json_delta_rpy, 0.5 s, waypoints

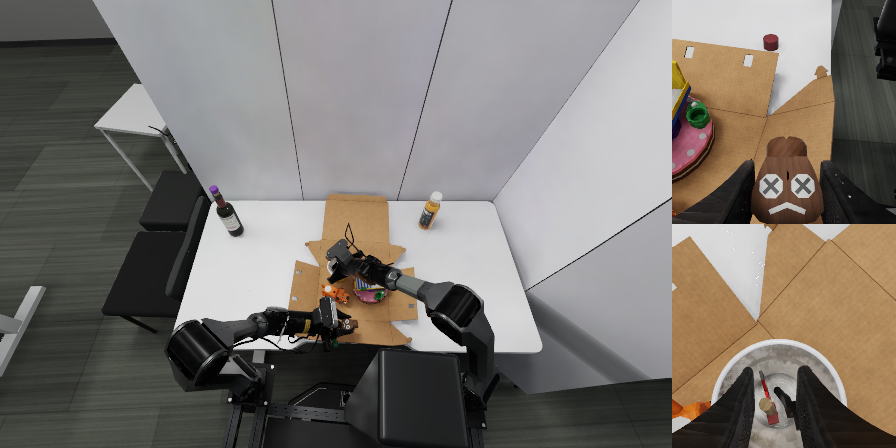R 352 70 100, 43 44 -79, 72 -69 0, 22. L 146 32 135, 11 -84 -53, -99 -15 2, 35. Camera -83 47 1022, 55 3 -84, 3 -100 -1

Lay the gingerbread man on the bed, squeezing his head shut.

{"right": {"position": {"x": -9.3, "y": -52.7, "z": 53.4}, "rotation": {"roll": -2.2, "pitch": 2.9, "yaw": -3.8}, "grip": 0.28}, "left": {"position": {"x": 0.1, "y": 0.0, "z": 0.2}, "grip": 0.00}}
